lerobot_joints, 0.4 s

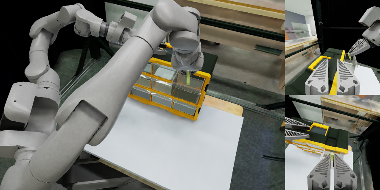R joints 74 -3 -114 -56 93 -63 53, 548 133 338, 29 44 -85, 92 -35 14, 10. L joints 155 76 -130 -137 -138 45 39, 474 271 358, 93 -19 -33, -20 -98 0, 36. Camera 283 -462 897, 9 66 -74, 99 -14 0
{"right_j1.pos": 73.6, "right_j2.pos": -2.6, "right_j3.pos": -114.3, "right_j4.pos": -56.4, "right_j5.pos": 92.5, "right_j6.pos": -63.1, "right_j7.pos": 52.8, "right_grip.pos": 8, "left_j1.pos": 155.4, "left_j2.pos": 76.2, "left_j3.pos": -129.6, "left_j4.pos": -136.8, "left_j5.pos": -138.4, "left_j6.pos": 45.2, "left_j7.pos": 38.8, "left_grip.pos": 30}

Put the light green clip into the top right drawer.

{"right_j1.pos": 74.4, "right_j2.pos": -4.2, "right_j3.pos": -117.1, "right_j4.pos": -61.3, "right_j5.pos": 99.2, "right_j6.pos": -60.5, "right_j7.pos": 46.9, "right_grip.pos": 0, "left_j1.pos": 155.4, "left_j2.pos": 76.2, "left_j3.pos": -129.6, "left_j4.pos": -136.8, "left_j5.pos": -138.4, "left_j6.pos": 45.2, "left_j7.pos": 38.8, "left_grip.pos": 31}
